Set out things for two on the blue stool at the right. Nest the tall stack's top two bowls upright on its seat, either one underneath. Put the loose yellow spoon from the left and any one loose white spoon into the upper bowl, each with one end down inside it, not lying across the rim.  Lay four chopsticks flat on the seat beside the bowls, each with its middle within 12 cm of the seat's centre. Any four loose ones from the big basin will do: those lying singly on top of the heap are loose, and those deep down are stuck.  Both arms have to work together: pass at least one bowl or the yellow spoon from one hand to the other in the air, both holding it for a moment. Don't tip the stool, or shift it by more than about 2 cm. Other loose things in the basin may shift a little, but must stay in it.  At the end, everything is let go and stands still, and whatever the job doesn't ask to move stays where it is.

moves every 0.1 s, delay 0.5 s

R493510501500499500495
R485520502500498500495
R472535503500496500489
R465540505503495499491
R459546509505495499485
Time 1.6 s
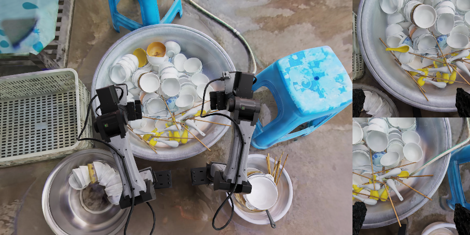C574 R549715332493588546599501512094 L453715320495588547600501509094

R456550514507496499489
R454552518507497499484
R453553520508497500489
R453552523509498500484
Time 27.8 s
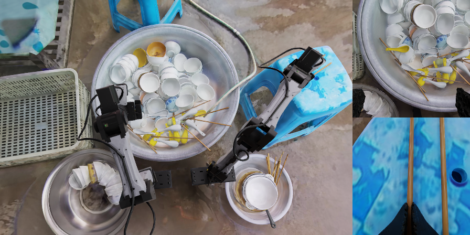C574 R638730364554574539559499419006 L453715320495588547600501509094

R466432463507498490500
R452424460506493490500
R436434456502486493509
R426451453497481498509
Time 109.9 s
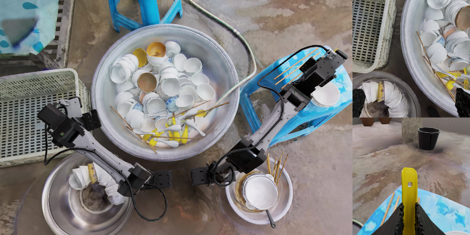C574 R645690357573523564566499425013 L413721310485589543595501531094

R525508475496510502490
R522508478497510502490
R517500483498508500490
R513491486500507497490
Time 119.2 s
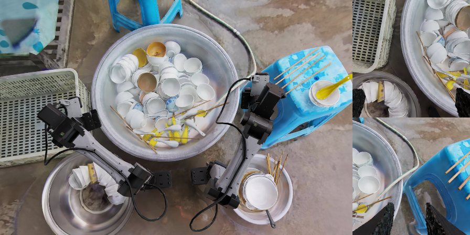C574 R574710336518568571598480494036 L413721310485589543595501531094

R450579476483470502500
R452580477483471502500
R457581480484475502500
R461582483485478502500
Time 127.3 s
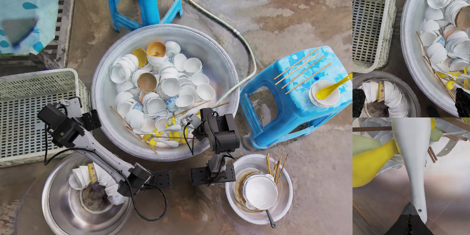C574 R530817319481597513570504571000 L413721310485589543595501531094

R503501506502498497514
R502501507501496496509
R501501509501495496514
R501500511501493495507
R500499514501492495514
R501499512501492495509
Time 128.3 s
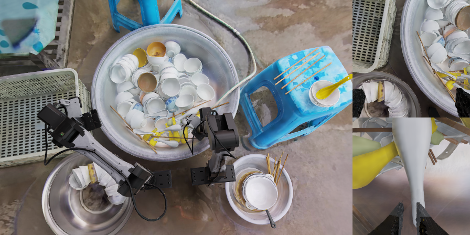C574 R530817320481597513568504573019 L413721310485589543595501531094

R500514507500496495500
R500516509502497496500
R500514514504497497500
R500513518505498497500
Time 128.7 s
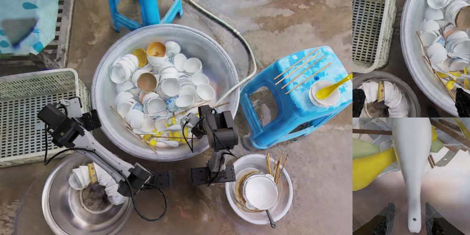C574 R529818322482598511564503577035 L413721310485589543595501531094

R500508519506498498500
R500504517506498498500
R501500515505499498500
R501500514504499497500
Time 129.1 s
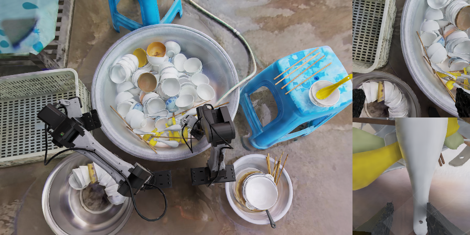C574 R528823319484599505561506579037 L413721310485589543595501531094

R501500512504499497500
R501500512504498497500
R502500512504498497500
R502500512504499497500
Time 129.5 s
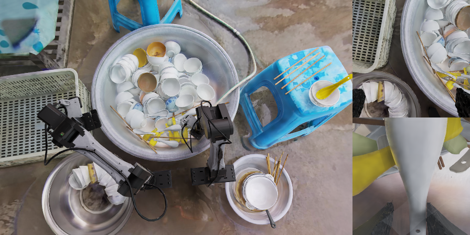C574 R528825320484598506561505579037 L413721310485589543595501531094

R502500512504499497500
R502500512504499498500
R502500512504499498500
R502500512503499498500
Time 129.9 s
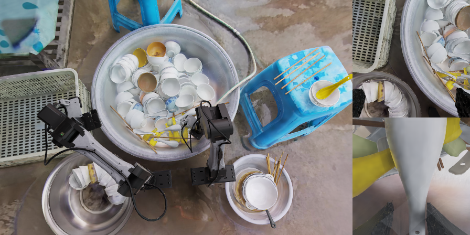C574 R528825321484598507561505579037 L413721310485589543595501531094

R502500511503499497500
R502500511503499497500
R502500512503499498462
R502500512504499498462
R502500511503499498485
R503501506502499497489
R503501506502499497489
R503501506502499497489
R503501506502499497490
R503501506502499497490
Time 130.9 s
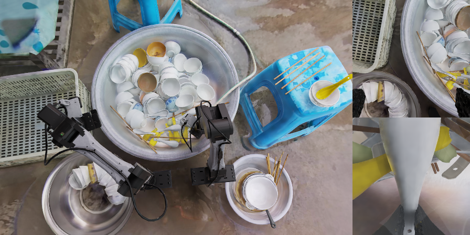C574 R527825323484598509560503580012 L413721310485589543595501531094

R502501505
R501500505
R500500505
R500500504
R500500504
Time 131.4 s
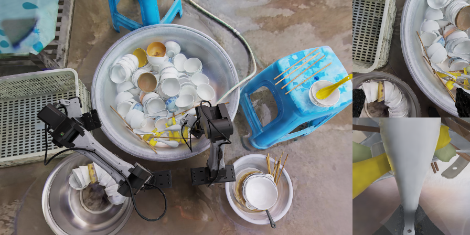C574 R528825323484598509560503580012 L413721310485589543595501531094

R500500504
R500500504
R500500504
R500500504
R500500504
R500500504
R500500503
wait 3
R503493498
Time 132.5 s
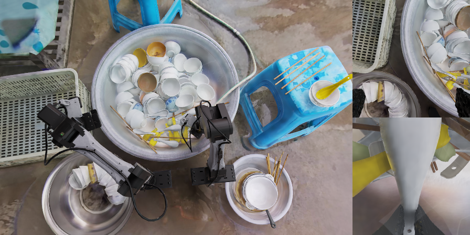C574 R528825323485599509560502580012 L413721310485589543595501531094

R506487495
R508470493
R510454491
R513439488500501500490
R517435483498502499490
R524431480498504493490
R529426483500507487490
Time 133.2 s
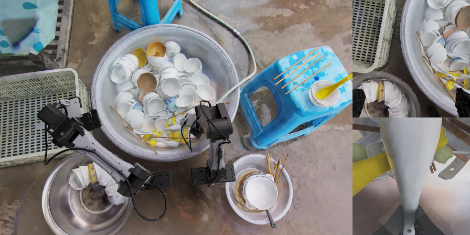C574 R528825324486599510559500581012 L413721310485589543595501531094

R534420491504509482490
R539417495507511479490
R542418494507513477490
R544419493508514476490
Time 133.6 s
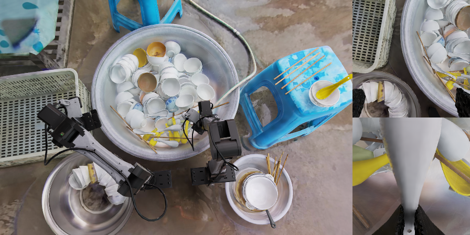C574 R531806326487598518560494580012 L413721310485589543595501531094

R545419494509515475490
R544416496510514475490
R543414497512514475490
R544412498513514475490
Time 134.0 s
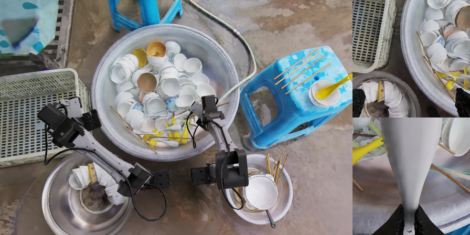C574 R540776330507595530562472573012 L413721310485589543595501531094

R544411497514514475490
R544409498515514475490
R546410498514514474490
R549412498512515473490
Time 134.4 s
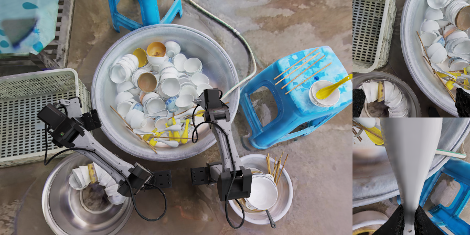C574 R550754333529588538561453563012 L413721310485589543595501531094

R557419497508516473490
R565423494505518473490
R575431489499520474490
R579436487496520475490
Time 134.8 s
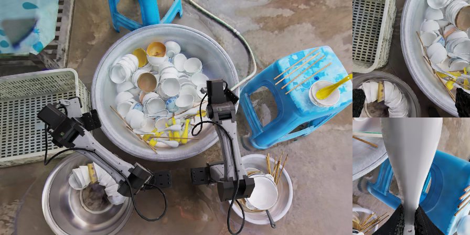C574 R560726336552572547554430547012 L413721310485589543595501531094

R585446485491521477490
R587454483488521479490
R588462481485521482490
R588467479483521483490
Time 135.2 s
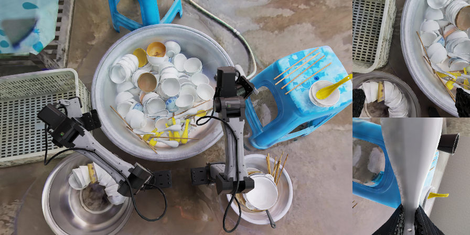C574 R576702338573552544541415534012 L413721310485589543595501531094

R585471478482520485490
R582474477482520486490
R568487473483518491490
R556499470483516496490
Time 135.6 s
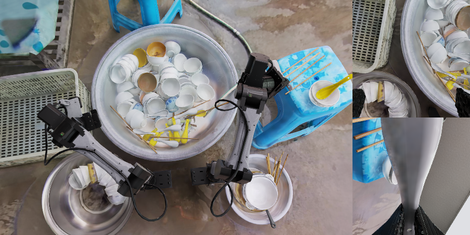C574 R603689335590540520531412537012 L413721310485589543595501531094

R538509469485513500490
R527512471488511502490
R518509475492508502490
R513509478493507502490
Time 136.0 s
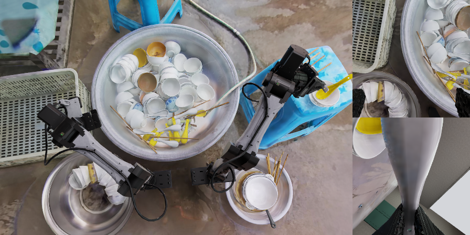C574 R631686330595531493531419550012 L413721310485589543595501531094

R508506482495505502490
R505505486496504501490
R503503488497504500490
R503502489498504500490
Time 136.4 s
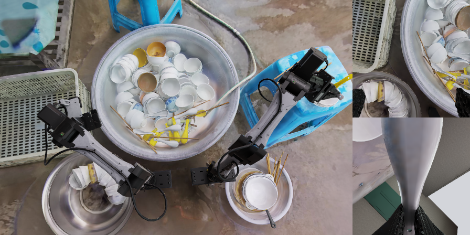C574 R644692323592531477539429559012 L413721310485589543595501531094

R503502489498504500490
R503502489498504500490
R503501489499504500490
R503500489499504499490
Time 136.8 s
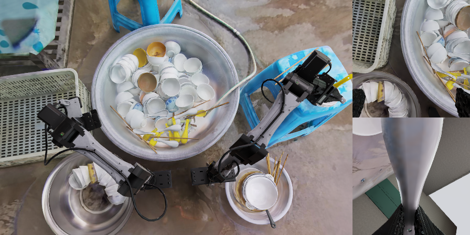C574 R646693321591532474541432561012 L413721310485589543595501531094

R503500489499504499490
R503499489500504499490
R503499489500504499490
R503499489500504499490
